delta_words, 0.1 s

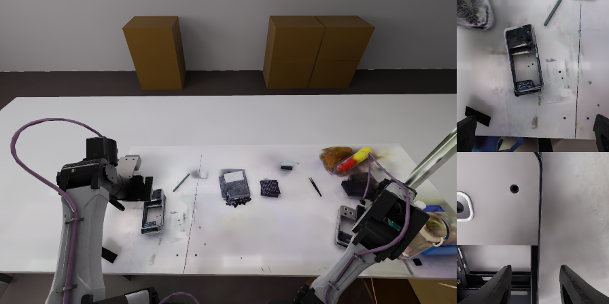R 514 798 353, -3 100 -5, 90 0 -43, 37. L -282 549 356, -1 90 44, 100 0 3, 90. Camera 843, 0 72 69, 100 0 0

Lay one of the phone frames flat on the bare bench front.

R right 3 up 2 away 4 tipaway 1 tipright 1 close 7 L right 0
